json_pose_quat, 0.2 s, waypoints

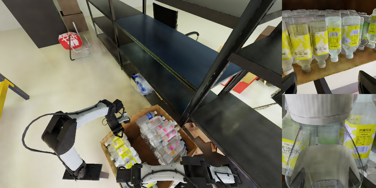R -6 79 -52, 6 3 -100, 79 61 7, 52. L 216 210 49, -30 -23 -93, -73 -57 38, 72. Camera -43 51 791, 62 2 -78, 2 -100 -1
{"right": {"position": [-0.006, 0.079, -0.052], "rotation": [0.019, 0.440, 0.897, 0.027], "gripper": 0.052}, "left": {"position": [0.216, 0.210, 0.049], "rotation": [0.173, 0.881, -0.431, -0.086], "gripper": 0.072}}

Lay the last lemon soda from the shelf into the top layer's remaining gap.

{"right": {"position": [-0.005, 0.088, -0.067], "rotation": [0.021, 0.440, 0.897, 0.041], "gripper": 0.030}, "left": {"gripper": 0.073}}
